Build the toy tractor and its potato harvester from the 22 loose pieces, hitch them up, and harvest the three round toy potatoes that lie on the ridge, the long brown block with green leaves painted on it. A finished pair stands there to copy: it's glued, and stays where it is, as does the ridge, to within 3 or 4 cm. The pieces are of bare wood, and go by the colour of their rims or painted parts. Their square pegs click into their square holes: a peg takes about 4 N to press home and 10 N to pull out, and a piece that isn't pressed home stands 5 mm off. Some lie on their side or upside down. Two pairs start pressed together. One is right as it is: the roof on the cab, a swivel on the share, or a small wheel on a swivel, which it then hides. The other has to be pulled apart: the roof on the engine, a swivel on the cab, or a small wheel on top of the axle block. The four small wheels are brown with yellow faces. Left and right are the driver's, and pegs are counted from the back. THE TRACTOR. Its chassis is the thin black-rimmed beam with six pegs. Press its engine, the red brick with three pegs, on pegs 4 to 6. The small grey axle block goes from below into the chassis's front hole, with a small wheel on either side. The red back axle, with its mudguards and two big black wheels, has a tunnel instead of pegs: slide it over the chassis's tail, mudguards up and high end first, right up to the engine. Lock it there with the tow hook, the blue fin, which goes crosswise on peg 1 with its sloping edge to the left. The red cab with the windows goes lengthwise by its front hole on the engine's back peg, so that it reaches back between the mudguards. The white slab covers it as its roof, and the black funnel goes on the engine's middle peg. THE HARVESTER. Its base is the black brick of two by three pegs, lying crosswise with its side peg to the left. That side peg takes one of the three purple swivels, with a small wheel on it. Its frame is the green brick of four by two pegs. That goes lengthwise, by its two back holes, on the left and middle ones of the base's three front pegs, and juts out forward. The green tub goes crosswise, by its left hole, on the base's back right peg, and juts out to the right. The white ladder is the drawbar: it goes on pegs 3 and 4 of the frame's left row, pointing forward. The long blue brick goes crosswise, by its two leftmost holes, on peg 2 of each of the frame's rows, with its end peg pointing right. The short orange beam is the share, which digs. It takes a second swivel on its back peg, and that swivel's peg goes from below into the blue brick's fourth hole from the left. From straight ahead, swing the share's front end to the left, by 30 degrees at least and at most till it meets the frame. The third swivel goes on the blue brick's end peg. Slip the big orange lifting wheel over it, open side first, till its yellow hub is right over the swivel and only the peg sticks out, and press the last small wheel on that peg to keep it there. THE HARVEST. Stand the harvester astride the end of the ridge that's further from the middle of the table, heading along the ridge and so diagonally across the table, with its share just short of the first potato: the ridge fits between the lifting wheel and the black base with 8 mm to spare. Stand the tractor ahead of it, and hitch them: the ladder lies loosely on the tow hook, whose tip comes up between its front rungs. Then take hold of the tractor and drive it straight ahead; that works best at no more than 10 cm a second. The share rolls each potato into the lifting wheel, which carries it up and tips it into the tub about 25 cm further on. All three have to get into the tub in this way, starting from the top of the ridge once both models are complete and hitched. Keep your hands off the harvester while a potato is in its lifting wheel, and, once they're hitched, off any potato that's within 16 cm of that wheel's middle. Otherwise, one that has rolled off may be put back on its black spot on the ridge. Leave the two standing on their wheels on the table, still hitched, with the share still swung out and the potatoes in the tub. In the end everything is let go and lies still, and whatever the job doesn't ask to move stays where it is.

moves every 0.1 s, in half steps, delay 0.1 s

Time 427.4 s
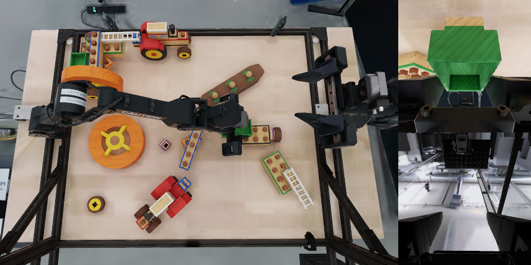C579 R541604285402480500500501400066 L537686287576565502498500600052

L502502499
L500502492
L500498494500500500490
L501494498
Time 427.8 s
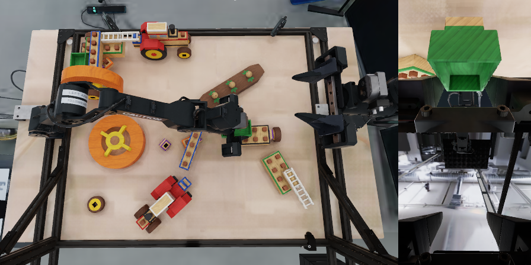C579 R541604285402480500500501400066 L537688287576565503497499600052

L499494502
L499496504
L500494506
L502496507
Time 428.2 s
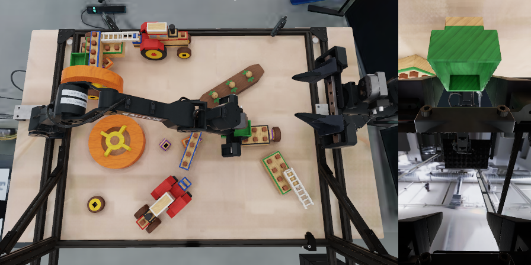C579 R541604285402480500500501400066 L536688287576565502498499600052

L507494506
L506492502
L507494498
L506492495
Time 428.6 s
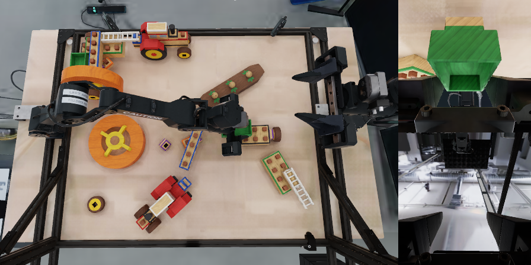C579 R541604285402480500500501400066 L537688287575566502498500600052

L502492492
L500494492
L498494493
L498496499
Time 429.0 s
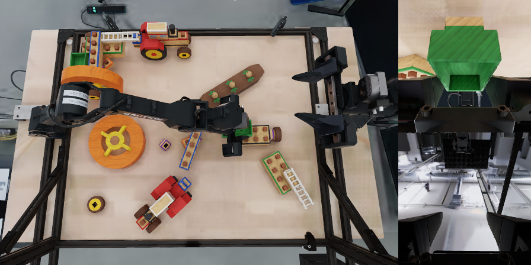C579 R541604285402480500500501400066 L537688287575566503498499600052

L501498504
L501496504
L502494501
L502496501
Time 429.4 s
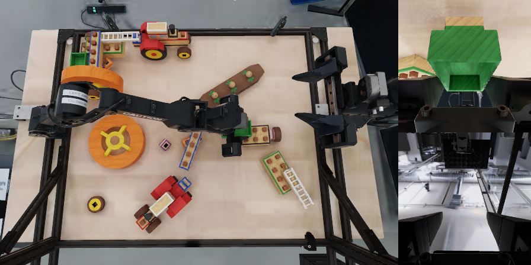C579 R541604285402480500500501400066 L537688287576566502498499600052

L502494499
L502494501
L502492501
L501494498
hold
L502496501
hold
L500504500
L498506499
L499506502
L500508500
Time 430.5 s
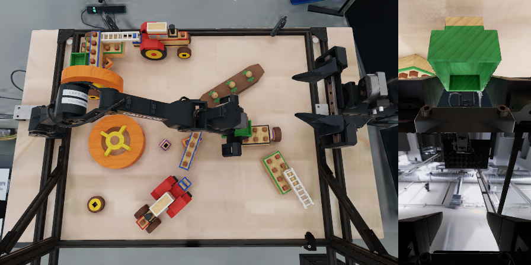C579 R541604285402480500500501400066 L537688287576565502498499600052

L499512502
L498510499
L498512499499500504490
L496516499
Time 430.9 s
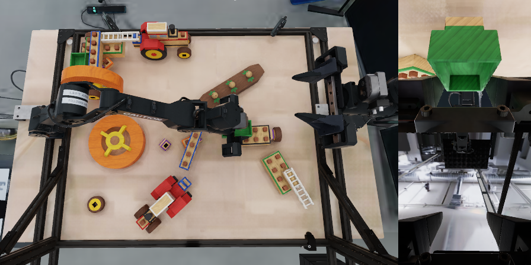C579 R541604285402480500500501400066 L537688287576565502498499600052

L498514499
L496516499
L496518499
L498516499
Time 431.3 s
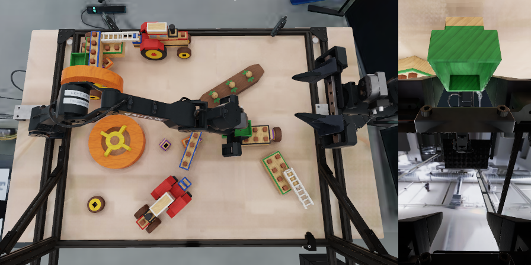C579 R541604285402480500500501400066 L537689287576565502498500600052

L498512501
L498512501
L496514501
L496512499
L496514501
L496514501
L496512501
L496514499
L496514499
L496512499
L496512499
L496512499
L496512501
L496514501
L500500500500500500490
L503484497499500496490
L502488501
hold
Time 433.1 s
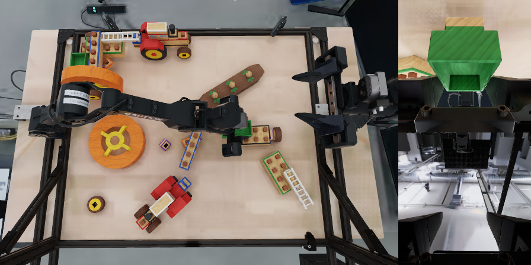C579 R541604285402480500500501400066 L537689287576564502498500600052

L502496501
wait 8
L500502500
L500504500
L500506500499500502521
L500504500501500502521
L500500500500500500518
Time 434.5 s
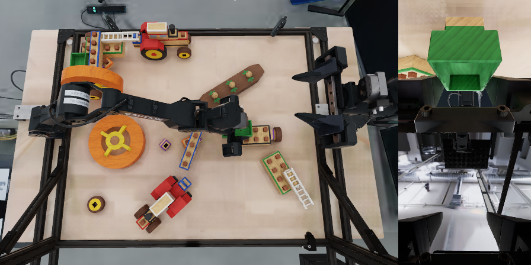C579 R541604285402480500500501400066 L538689287577564502498500600060

L498504499
L498504501
hold
hold
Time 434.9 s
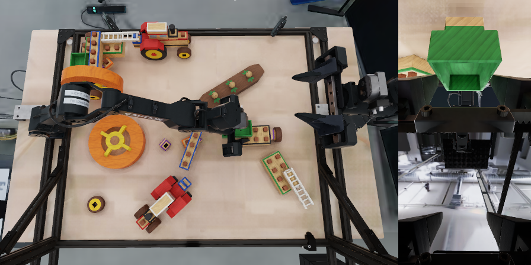C579 R541604285402480500500501400066 L537689287577564502497500600070

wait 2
L471478500
L442452498
L432422499
L433404495
L436396498
